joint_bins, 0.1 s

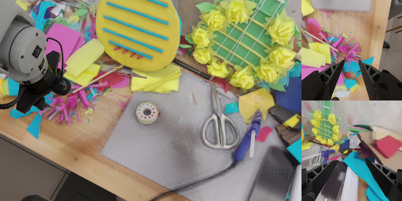R joints -119 -78 124 -134 -5 48 51, 358 -303 163, 77 21 -60, 28 -96 2, 82. L joints 137 61 -78 -122 -62 6 -10, 264 317 68, 0 0 -100, -100 -5 0, 43. Camera 114 -21 811, 31 16 -94, 45 -89 0

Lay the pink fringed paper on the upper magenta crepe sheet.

128 128 128 128 128 128 128 255 133 127 126 130 128 128 131 135
